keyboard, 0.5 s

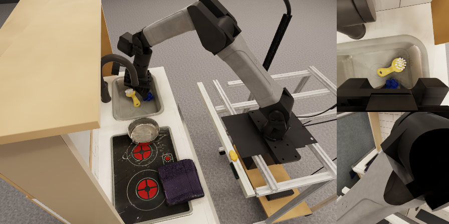R -97 584 625, -29 96 -4, -8 2 100, 43. Camera 612, 0 75 66, 100 0 0

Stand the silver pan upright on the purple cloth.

> d4 r28 w5
